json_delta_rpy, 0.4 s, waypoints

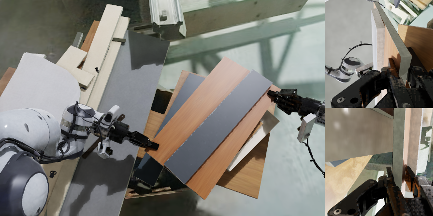R 548 -488 90, 65 65 -39, 28 27 92, 24. L 397 -8 88, -46 -88 -11, 7 9 -99, 17. Camera 194 -11 913, 39 -5 -92, -12 -99 0

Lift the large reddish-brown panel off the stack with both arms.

{"right": {"position": {"x": 92.4, "y": 131.8, "z": -8.0}, "rotation": {"roll": -2.8, "pitch": 4.0, "yaw": 11.8}, "grip": 0.00}, "left": {"position": {"x": -6.4, "y": 90.6, "z": 2.7}, "rotation": {"roll": -1.3, "pitch": 2.4, "yaw": 9.7}, "grip": 0.00}}
